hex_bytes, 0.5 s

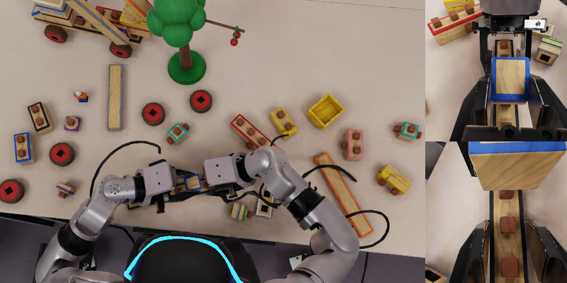R -9 900 154, -70 70 -15, -22 -1 98, 31. L -40 840 146, 86 48 18, 20 0 -98, 31. Camera 917, 0 96 27, 100 0 0

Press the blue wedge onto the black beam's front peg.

7EE80280980C7FF8116E9800800800800800800FFF
